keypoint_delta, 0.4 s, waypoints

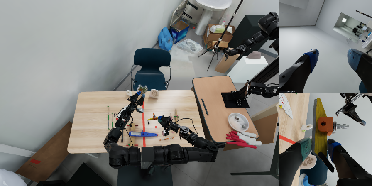R 150 1037 372, -83 17 53, -2 -96 27, 23. L 25 917 518, 59 -50 64, 57 81 10, 46. Camera 1329, 1 87 50, 100 -1 0

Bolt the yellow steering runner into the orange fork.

R505503506499475506500519492 L505523504480523529462524544
